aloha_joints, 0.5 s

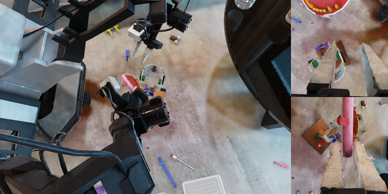R joints 37 81 -38 -19 16 -112, 257 -71 369, 2 76 -65, 71 45 55, 13. L joints -39 97 -85 39 -17 102, 270 62 369, -41 -59 -70, -80 60 -4, 38. Camera 298 -308 987, 0 33 -94, 100 0 0
[-0.679, 1.696, -1.477, 0.673, -0.292, 1.784, 0.38, 0.653, 1.406, -0.660, -0.326, 0.272, -1.961, 0.13]

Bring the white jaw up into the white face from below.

[-0.681, 1.697, -1.476, 0.667, -0.289, 1.782, 0.38, 0.846, 1.522, -0.805, -0.260, 0.102, -2.205, 0.00]
